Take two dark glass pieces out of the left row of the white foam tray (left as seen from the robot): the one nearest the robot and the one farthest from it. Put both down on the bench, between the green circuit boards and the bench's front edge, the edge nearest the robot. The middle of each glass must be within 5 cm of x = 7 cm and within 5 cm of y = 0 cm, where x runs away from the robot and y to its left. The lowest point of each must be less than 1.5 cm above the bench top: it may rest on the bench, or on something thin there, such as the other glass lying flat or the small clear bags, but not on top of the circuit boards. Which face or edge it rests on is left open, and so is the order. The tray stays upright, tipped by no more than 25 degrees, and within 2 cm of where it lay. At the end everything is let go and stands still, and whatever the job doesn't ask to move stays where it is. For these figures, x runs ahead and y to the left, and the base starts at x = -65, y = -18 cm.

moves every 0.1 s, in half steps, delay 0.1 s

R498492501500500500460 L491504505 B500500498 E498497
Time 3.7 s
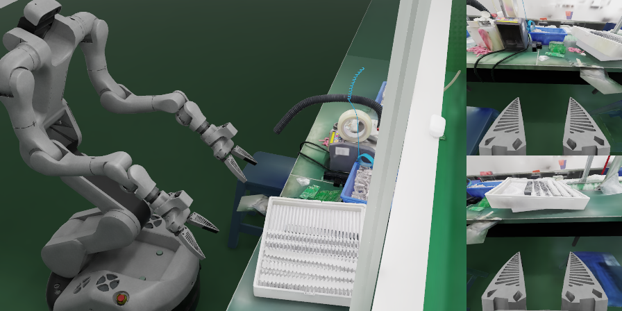C534 R483821584574564477467504406119e348762641 L519819685573564475470497405119e385762748 E500533

R495484504501498497460 L481510513501500504500
R493482505501498497460 L476512517
R491486503501498497467 L476512517501500504500
R492492503502498499476 L481510513
R492492503 L481510513501500504500
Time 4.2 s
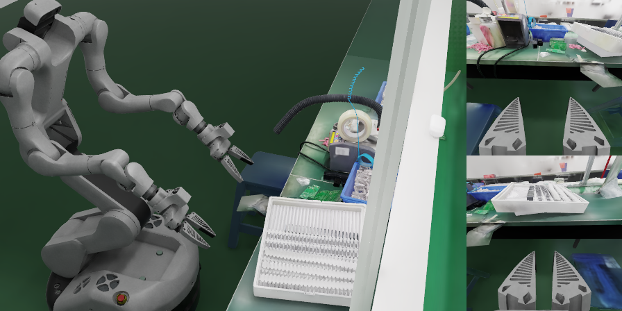C534 R483818584575562479469505405043e347762641 L515821688572565476470498405119e382763749 E500533

R492486503502498499500 L477512514
R493482505 L476514517501500504500
R491484503501498497500 L474514518502500506500
R491484505 L474512518
R491484503501498497500 L474512518501500504500
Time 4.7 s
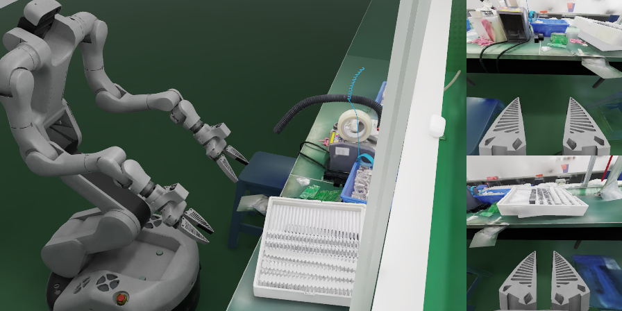C534 R481814585577561480471506405040e345763640 L510824691570568477470498405119e379763751 E500533

R493484505501496497500 L474514518
R492488503 L479512514501500504500
R492486501502498499500 L477512514502500506500
R492484503 L476512515
R491484503501498497500 L476512517501500504500
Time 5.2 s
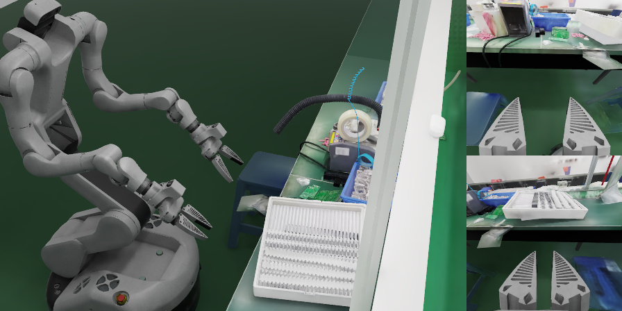C534 R480809586578560482473507404040e343763639 L505827695568570478470499405119e376764753 E500533

R491484505 L474514518
R491484503501498497500 L474512516501500504500
R493482505503498497500 L474512516502500506500
R491484503503498497500 L476512517
R493486505 L480510516501500504500
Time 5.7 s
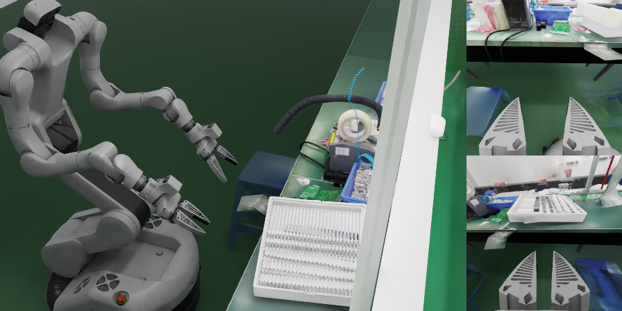C534 R479805587580558484475509404040e341764639 L499829699566573479470500405119e372764755 E500533

R493488505502498499500 L477512514
R493484505502496499500 L477512514501500504500
R491484503 L476512515
R491484503501498497500 L476512515501500504500
R493484505 L474514518502500506500
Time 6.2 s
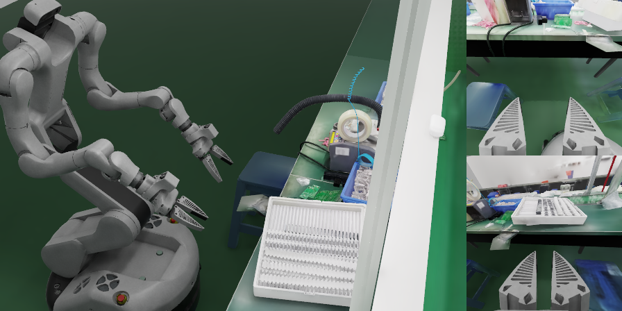C534 R477800588581557486477510403040e340764637 L494832702564575480470500405119e369764757 E500533

R492482503501498497500 L474512518
R493482505501496497500 L474512518501500504500
R492486503 L477512514
R492486503501498497500 L477510514499500504500
R491484505 L476510515499500504500
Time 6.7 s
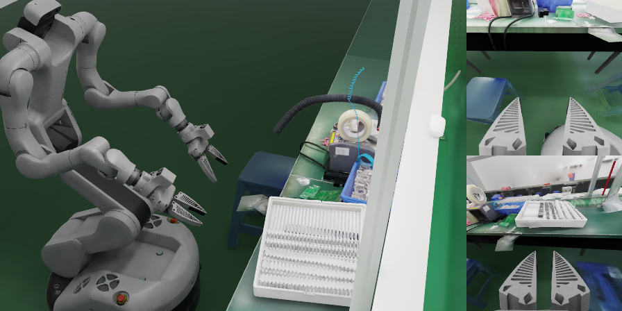C534 R476796588583555488479511403040e338764636 L488835706561577481470501405119e365764760 E500533

R491484505501498497500 L476512515502500506500
R493484505 L476512515
R492486503502498499500 L477510514
R493486505 L479510514501500504500
R495488504501498497500 L482508510
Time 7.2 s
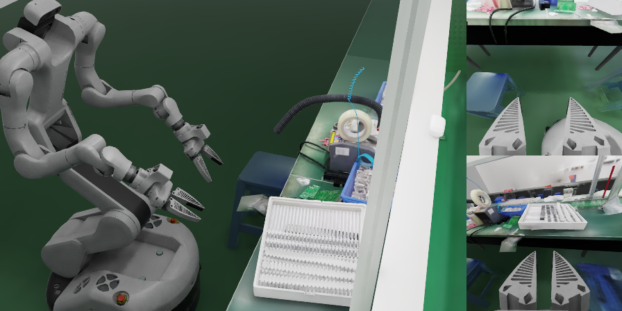C534 R475792589584554490481512403040e337765636 L483838710559579482470501405119e362763762 E500533

R495490504e491500486 L484506510
R496488501e490500484 L484506510501500502500
R497488497499498498500 L488506508
R496494499 L491504505
R496494499 L493502505501500502500
